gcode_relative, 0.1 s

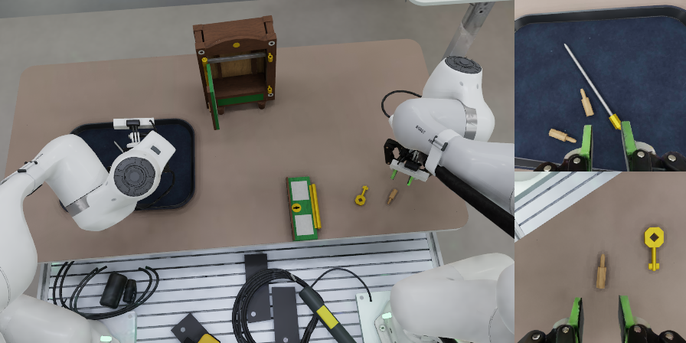R 306 -403 82, -22 14 -96, 54 84 0, 35. L 366 227 115, 48 19 -85, 11 -98 -16, 25. Camera -163 -29 1156, 43 -2 -90, -8 -100 -1

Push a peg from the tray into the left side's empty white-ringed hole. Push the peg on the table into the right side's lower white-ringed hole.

T1 G91 G1 X0.3 Y-0.1 Z0.5 A-0.2 B-0.3 C-0.2 S34.9
T2 G91 G1 X0.3 Y2.8 Z-2.8 A-1.3 B0.7 C1.8 S24.9
